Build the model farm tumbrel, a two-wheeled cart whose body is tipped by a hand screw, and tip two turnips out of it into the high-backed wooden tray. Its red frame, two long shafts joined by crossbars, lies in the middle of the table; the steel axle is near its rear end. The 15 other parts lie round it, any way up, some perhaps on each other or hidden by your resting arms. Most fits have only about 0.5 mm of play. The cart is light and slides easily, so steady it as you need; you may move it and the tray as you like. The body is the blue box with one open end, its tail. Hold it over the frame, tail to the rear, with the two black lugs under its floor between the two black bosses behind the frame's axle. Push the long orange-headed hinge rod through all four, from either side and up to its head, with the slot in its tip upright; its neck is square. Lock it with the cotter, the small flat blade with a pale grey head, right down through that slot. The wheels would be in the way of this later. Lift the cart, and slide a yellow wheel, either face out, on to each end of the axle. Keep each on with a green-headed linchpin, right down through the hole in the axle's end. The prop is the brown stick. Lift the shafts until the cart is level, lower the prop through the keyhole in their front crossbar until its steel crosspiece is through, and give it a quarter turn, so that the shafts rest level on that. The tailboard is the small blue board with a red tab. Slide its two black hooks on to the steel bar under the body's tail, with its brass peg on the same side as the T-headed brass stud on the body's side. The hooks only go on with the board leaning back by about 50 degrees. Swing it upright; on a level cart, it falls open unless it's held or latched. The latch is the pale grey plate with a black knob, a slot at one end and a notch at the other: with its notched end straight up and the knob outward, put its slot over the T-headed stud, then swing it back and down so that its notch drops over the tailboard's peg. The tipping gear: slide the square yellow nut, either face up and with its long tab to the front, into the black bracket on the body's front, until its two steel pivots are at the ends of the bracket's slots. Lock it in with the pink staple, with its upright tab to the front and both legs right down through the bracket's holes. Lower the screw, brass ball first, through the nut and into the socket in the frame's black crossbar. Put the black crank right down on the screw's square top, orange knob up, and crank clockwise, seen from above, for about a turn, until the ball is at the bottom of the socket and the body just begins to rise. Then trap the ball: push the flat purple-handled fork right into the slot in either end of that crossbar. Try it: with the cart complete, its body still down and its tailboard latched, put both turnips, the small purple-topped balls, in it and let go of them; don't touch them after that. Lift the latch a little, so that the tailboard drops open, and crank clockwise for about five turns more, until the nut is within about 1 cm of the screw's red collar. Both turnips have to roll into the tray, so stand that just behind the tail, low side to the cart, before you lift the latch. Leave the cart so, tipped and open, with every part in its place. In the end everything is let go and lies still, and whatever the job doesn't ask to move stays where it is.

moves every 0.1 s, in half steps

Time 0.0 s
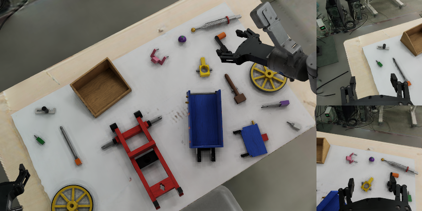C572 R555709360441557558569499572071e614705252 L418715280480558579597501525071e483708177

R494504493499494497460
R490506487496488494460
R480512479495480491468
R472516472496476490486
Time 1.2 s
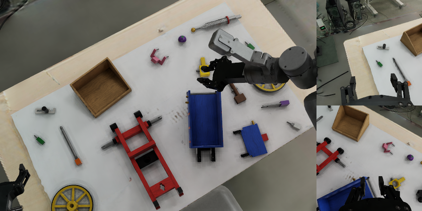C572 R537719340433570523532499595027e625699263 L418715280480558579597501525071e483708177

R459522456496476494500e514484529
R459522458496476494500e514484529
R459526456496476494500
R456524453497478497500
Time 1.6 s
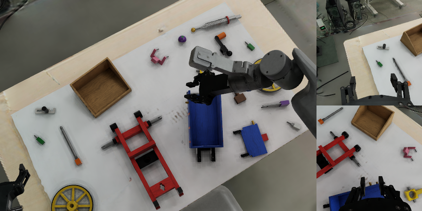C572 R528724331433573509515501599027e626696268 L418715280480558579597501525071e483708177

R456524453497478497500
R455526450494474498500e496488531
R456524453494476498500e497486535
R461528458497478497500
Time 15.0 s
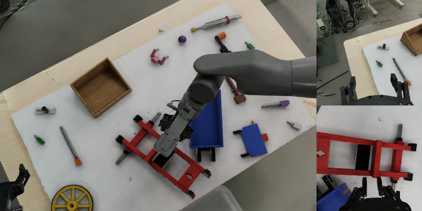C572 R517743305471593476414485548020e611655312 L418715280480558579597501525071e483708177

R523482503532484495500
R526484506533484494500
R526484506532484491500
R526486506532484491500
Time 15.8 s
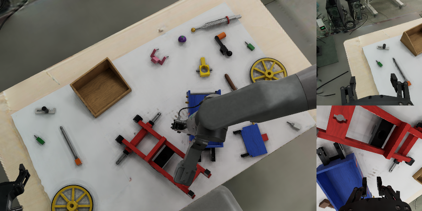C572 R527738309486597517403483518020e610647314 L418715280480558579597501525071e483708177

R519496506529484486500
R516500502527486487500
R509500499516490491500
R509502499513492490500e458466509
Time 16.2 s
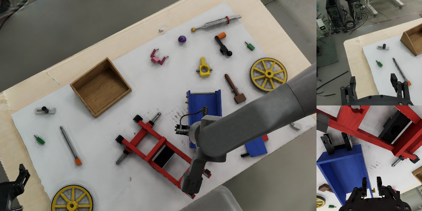C572 R530739310492594532401489508020e604644316 L418715280480558579597501525071e483708177

R509502506518490488500e442460509
R507500509520488487500
R509504506518490488500
R507508505518490488500
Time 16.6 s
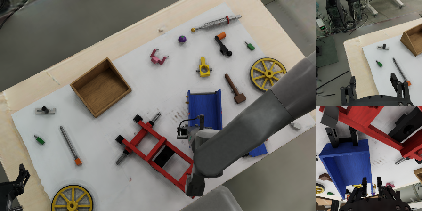C572 R532739311498590544400498500020e594639317 L418715280480558579597501525071e483708177

R504506501512494492500e444468499
Re464468499
R497494507
hold
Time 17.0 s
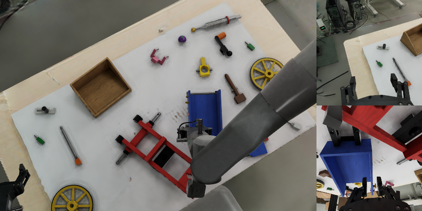C572 R532740311499588547400500498020e587635317 L418715280480558579597501525071e483708177

hold
hold
R499510502498500499494
R500518506498502499494
R502524507
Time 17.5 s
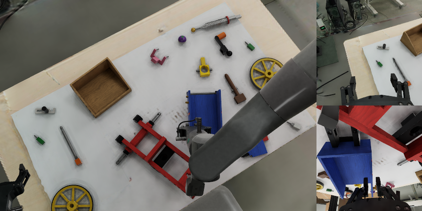C572 R532742313499588547400500499015e587636317 L418715280480558579597501525071e483708177

R500526504e486502499
R501524503e484500498
R500518506
R500516504
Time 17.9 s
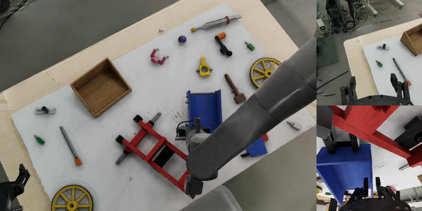C572 R532746314500588547400500499015e585637317 L418715280480558579597501525071e483708177

R501514503
R501510503
R502508501
R501504498500500500485
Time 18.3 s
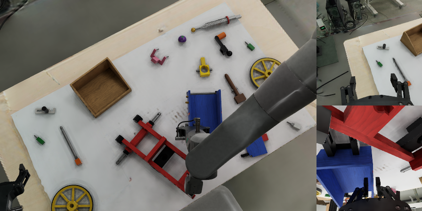C572 R532748314500589547400500499011e585638317 L418715280480558579597501525071e483708177

R501502498500500500485
R500502500500498500494
hold
hold
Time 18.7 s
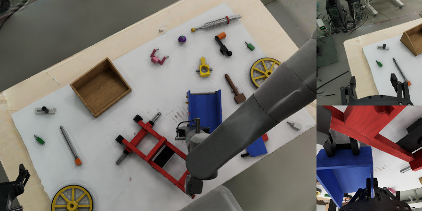C572 R532748314499588547400500498005e585638317 L418715280480558579597501525071e483708177

hold
R501494498
R501488498
R499478502
R499472504
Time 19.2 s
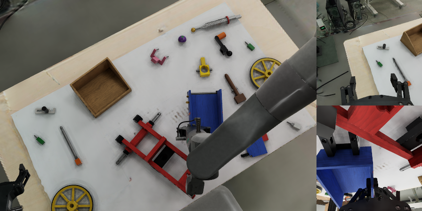C572 R532745314499589546400501498005e586636317 L418715280480558579597501525071e483708177

R499464504
R499458502
R497472501
R497490503e496486499
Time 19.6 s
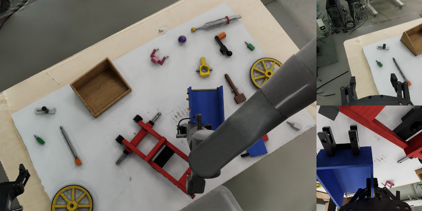C572 R532739314499589546400500498005e587632317 L418715280480558579597501525071e483708177

Re494492500
R499498502
R497498501
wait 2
R497492501494496498496
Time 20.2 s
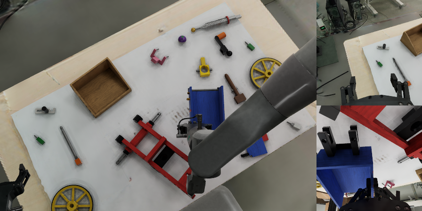C572 R532739313500589545400501497005e587631317 L418715280480558579597501525071e483708177

R497486501491492496496
R497482507486488499496
R499482508479486498496
R501478513475486499496
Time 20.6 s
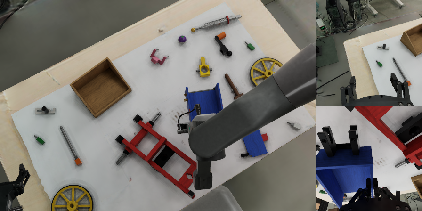C572 R532737313498595532401503486005e594628317 L418715280480558579597501525071e483708177

R499478513475482499496
R497480514474482500496
R495482513472482500496
R489484513474482500496
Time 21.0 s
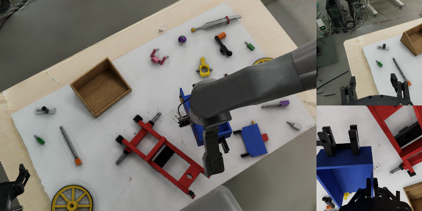C572 R532733314496599511404500471005e601625316 L418715280480558579597501525071e483708177

R481484510475480503496
R465486501477476504496
R452488496481474503496
R437492486490476503496
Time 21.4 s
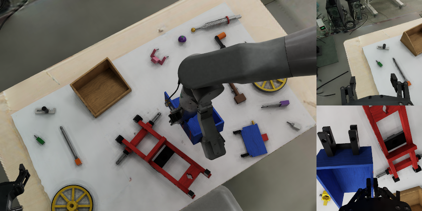C572 R524731313494600495411492454005e598625316 L418715280480558579597501525071e483708177

R432496482497478503496
R432498477499478502496e445518502
R433500478504482501496e442522499
R431504473508482501496
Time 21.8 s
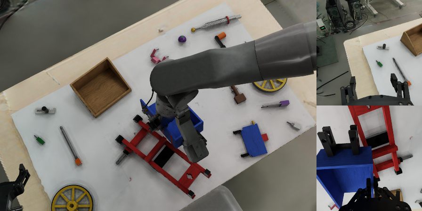C572 R510730309494600495419492442005e585628316 L418715280480558579597501525071e483708177

R431504473511482500496
R435506474511482500496
R442508479509484499496
R452508481507488498496
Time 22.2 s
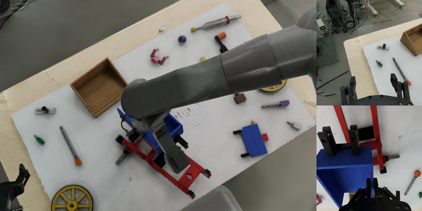C572 R497732304494600501427497432005e572629314 L418715280480558579597501525071e483708177

R461506484506490500496
R472504489506492500496e477512493
R480506492504492500496
R482508491500492500496
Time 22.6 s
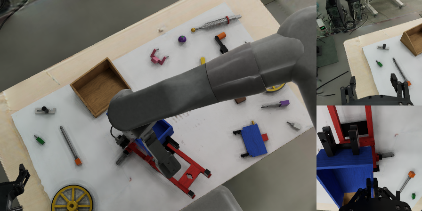C572 R492733302494600505431499428005e566631312 L418715280480558579597501525071e483708177

R484506491500494500496
R487504495502494501496
R488504493
R490506494500496500496
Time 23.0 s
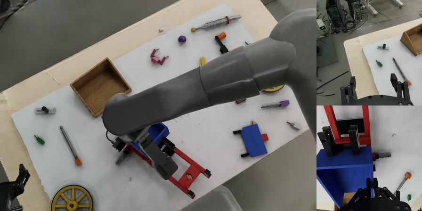C572 R489734301494600505434500425005e564632311 L418715280480558579597501525071e483708177

R490506494500494500496
R489504496
R493502497
hold
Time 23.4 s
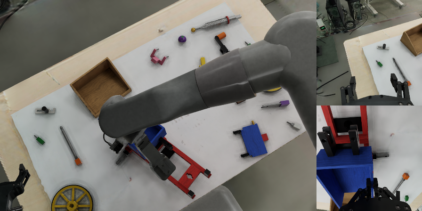C572 R488734301494600505435500424005e562633310 L418715280480558579597501525071e483708177

hold
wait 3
R500502500503498499496
R503504499
R503508499
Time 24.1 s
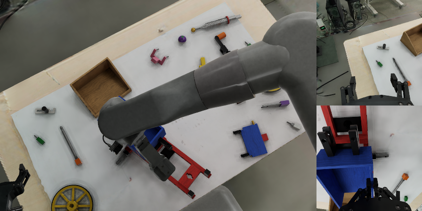C572 R488735300494600506436501423005e562633310 L418715280480558579597501525071e483708177

R504512500
R504510500
R503508499
R502508501e506516502
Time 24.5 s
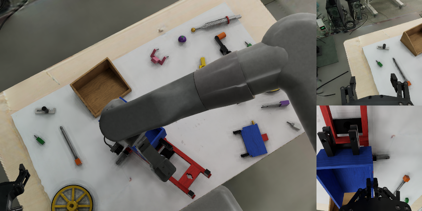C572 R488736300494600506436501423005e562634310 L418715280480558579597501525071e483708177

R502508501e506518502
R503508499
R503510499
R504512501
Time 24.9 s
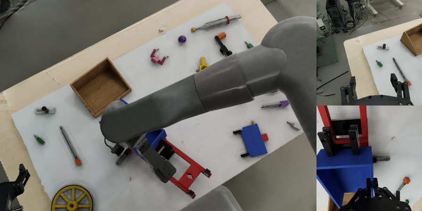C572 R488738300494600506436501423005e562636310 L418715280480558579597501525071e483708177

R504510501
R504510501
R502512501
R504510501
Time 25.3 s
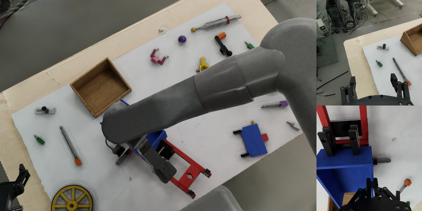C572 R489740300494600506436501423005e562638310 L418715280480558579597501525071e483708177

R503510499
R502510501
R502508501e506516502
Re506514502
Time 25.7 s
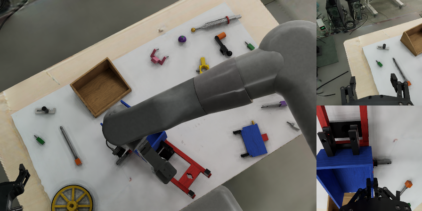C572 R489742299494600506436501423005e562639310 L418715280480558579597501525071e483707177

hold
hold
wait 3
Le483492478
Le464482456
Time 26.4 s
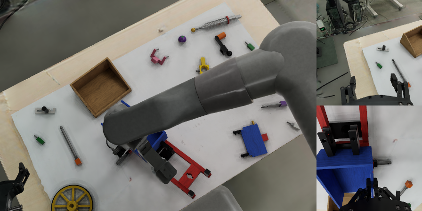C572 R489742299494600506436501423005e563640310 L418714280480557579597500525071e481706175

L500506496e457474446
L500508496e456470448
L500508496e456468453
L500506496e456464454
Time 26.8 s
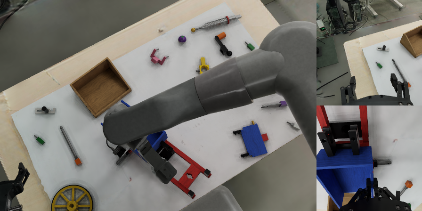C572 R489742300494600506436501423005e563640311 L418714280480557579597500525071e472700165

L501506496e455460456
L500508496e456458459
L500508496e456456463
L500506496e457452468
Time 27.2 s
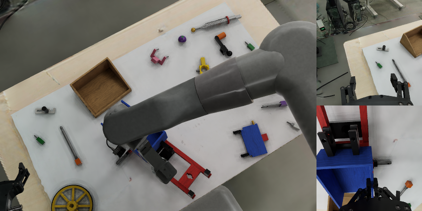C572 R489742300494600506436501423005e563640311 L418714280480558579597500525071e463692157

L500506496
L500508496
L501506498
hold
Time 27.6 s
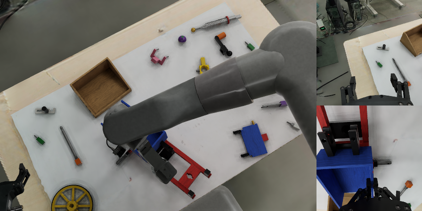C572 R489742300494600506436501423005e563640311 L418715280480558579597501524071e460689155

hold
hold
hold
hold
L514512501500496500460
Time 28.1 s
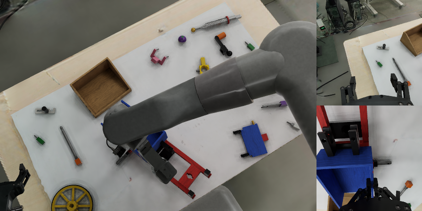C572 R489742300494600506436501423005e563640311 L418715279479558578597501525065e462690155

L528526505502490501460
L550538509503490499469
L561542509503492499488
L549530507503494499500
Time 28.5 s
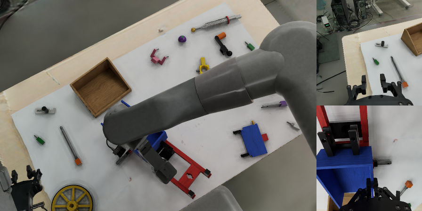C572 R489742300494600506436501423005e563640311 L426723281472557577595502533029e470695155

L549532507503494499500
L553538508502492501500
L561544509503494499500
L558544510503494499500
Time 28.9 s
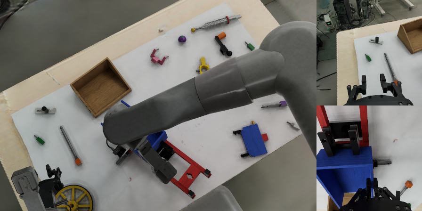C572 R489742300494600506436501423005e563640311 L436731282467556576592503538029e479699156

L556550510501492498500
L556550511501492496500
L551550514503494497500
L542550513503494499500
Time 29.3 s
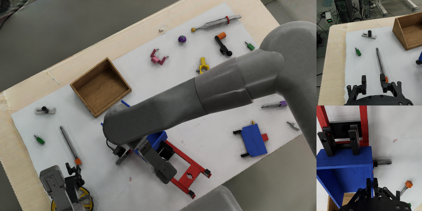C572 R489742300494600506436501423005e563640311 L446741284463554575590502543029e487702157

L537544510500494500500
L530534510501494498500
L519520507
L510516506502498501500
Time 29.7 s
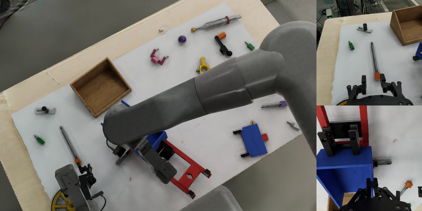C572 R489742300494600506436501423005e563640311 L451747286460554574589501546029e492703159

L505516509
L510518508500496500500
L505512509
L506510511
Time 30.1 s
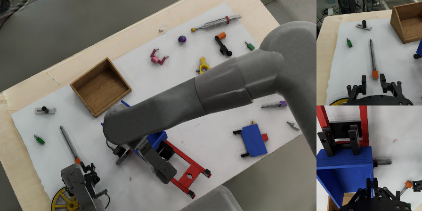C572 R489742300494600506436501423005e563640311 L452751287459554573588502548029e494704161

L503508510503498499500
L503506508
L503508508
L502504507502498501500
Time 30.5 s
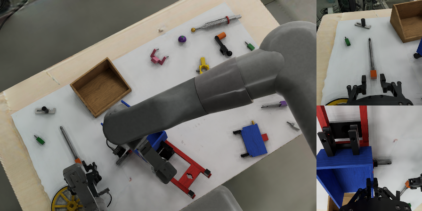C572 R489742300494600506436501423005e563640311 L453753287458553573587501549029e494705162

L500500504
L500498504
L500498504
L501496503
L499496504
L499496504
L499496504
L499496504
L499496504
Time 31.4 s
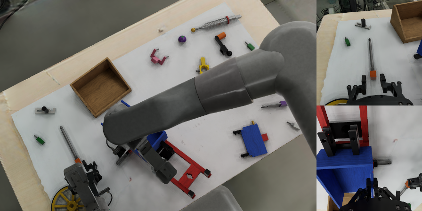C572 R489742300494600506436501423005e563640311 L453753288458553573587501549029e495705162

hold
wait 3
L498508506
L496516509
L496522511
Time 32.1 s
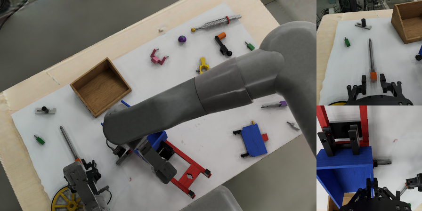C572 R489742300494600506436501423005e563640311 L452755289458553574587501550029e494705164

L495524513
L495520513500500500493
L496518511500500500493
L498514510500502500495
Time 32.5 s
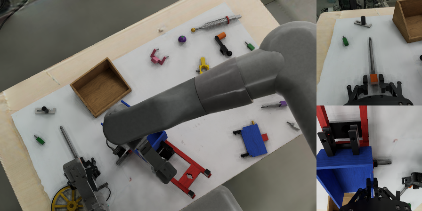C572 R489742300494600506436501423005e563640311 L451759292458553574587501550023e494706167

L499512508
L499508504
L499506502
L501504503500500500484
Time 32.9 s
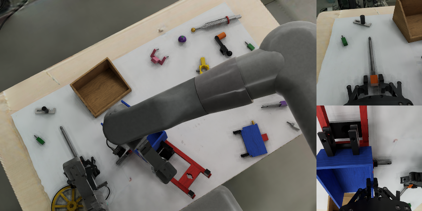C572 R489742300494600506436501423005e563640311 L450760292458553574587501549018e493707168

L502502501500500500484
L502502501498500499492
L503502499498500499493
L501500498500500500493
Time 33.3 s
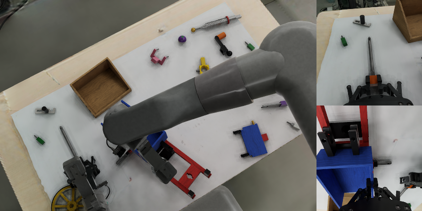C572 R489742300494600506436501423005e563640311 L450760293458553574587501549014e493707168

L501502498500500500493
L503496499
L503490499
L501480498
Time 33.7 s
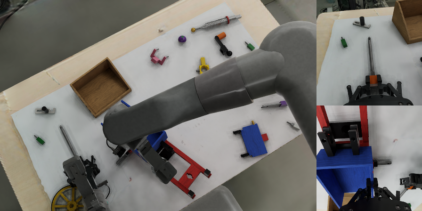C572 R489742300494600506436501423005e563640311 L451758293458553574587501549014e493707168

L501474496
L499466497
L499462497
L499476497
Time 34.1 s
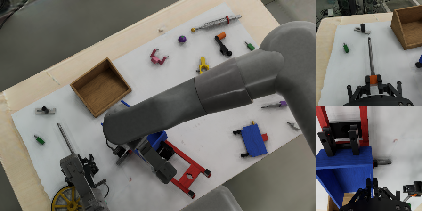C572 R489742300494600506436501423005e563640311 L450752293458553574587501549014e493706167

L500492496
L500502496
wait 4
L501500496498506499490
L504498495496514499490
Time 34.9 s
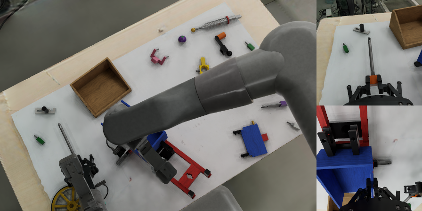C572 R489742300494600506436501423005e563640311 L451751293461554574589501546014e491706166

L502494494495522496490
L501494492495526496490
L498492488496530499490
L501496487497534497490
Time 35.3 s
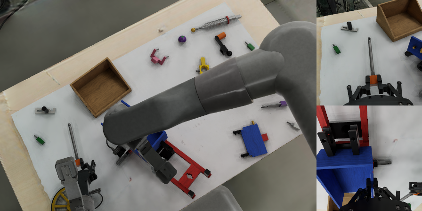C572 R489742300494600506436501423005e563640311 L453751290480558579596498526014e481702161

L500500485497536497490
L498504482496536499490
L499508480496534499490
L501508481499534497490
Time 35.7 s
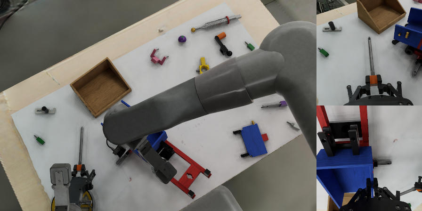C572 R489742300494600506436501423005e563640311 L454752287503560580600495500014e468695158

L503512482500536496490
L501514481500536496490
L502514484501534496490
L503514486503534497490
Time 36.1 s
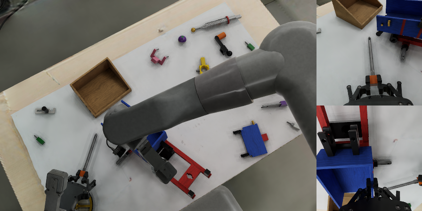C572 R489742300494600506436501423005e563640311 L457755283527558577596491473014e459691160

L499510491503520499490
L498508495503518499490
L509510493504526495490
L500508496503520497490
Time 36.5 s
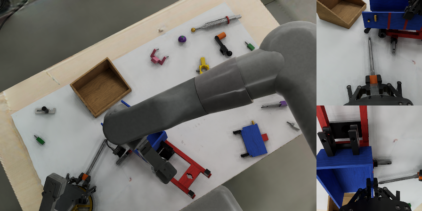C572 R489742300494600506436501423005e563640311 L458757281541555573590490458014e455690164

L503506499503522497490
L509506499506528496490
L503504503505520498490
L503504503503516497490
